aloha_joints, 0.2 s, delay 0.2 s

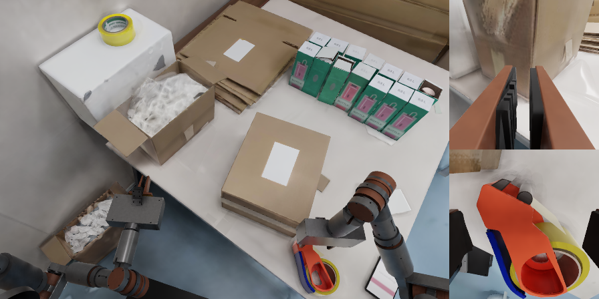R joints -44 49 72 -117 77 135 50, 361 -359 855, -5 3 -100, 24 -97 -4, 72. L joints -85 -102 165 -110 94 99 -62, 389 177 873, 97 22 -14, 22 -98 -1, 7. Camera 133 -151 1678, 47 14 -87, 29 -96 1
[-1.483, -1.774, 2.881, -1.919, 1.648, 1.726, -1.086, 0.10, -0.768, 0.860, 1.260, -2.046, 1.349, 2.353, 0.866, 1.00]

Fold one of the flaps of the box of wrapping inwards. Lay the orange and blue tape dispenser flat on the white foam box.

[-1.484, -1.774, 2.825, -1.878, 1.804, 1.619, -1.123, 0.00, -0.717, 0.847, 1.162, -2.040, 1.381, 2.300, 0.918, 1.00]
